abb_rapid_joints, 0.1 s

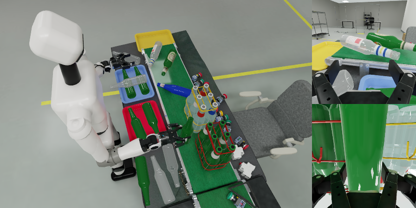R joints -4 -4 2 -98 -98 -3 -13, 512 -231 186, 100 4 0, -4 100 0, 64. L joints 23 2 41 -102 -73 -29 -2, 310 467 131, 98 20 -4, 20 -98 1, 88. Camera 227 -661 1215, 13 53 -84, 97 -23 0
T_ROB_R: MoveAbsJ [-3.9,-4.2,2.4,-97.7,-97.5,-2.7,-12.6], vmax, fine, tool0;
T_ROB_R: g_MoveTo 64.4;
T_ROB_L: MoveAbsJ [22.6,2.0,40.8,-101.7,-73.1,-28.8,-2.1], vmax, fine, tool0;
T_ROB_L: g_MoveTo 88.4;

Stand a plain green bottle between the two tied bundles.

T_ROB_R: MoveAbsJ [-3.9,-3.9,2.5,-95.4,-97.7,-2.5,-10.7], vmax, fine, tool0;
T_ROB_R: g_MoveTo 23.3;
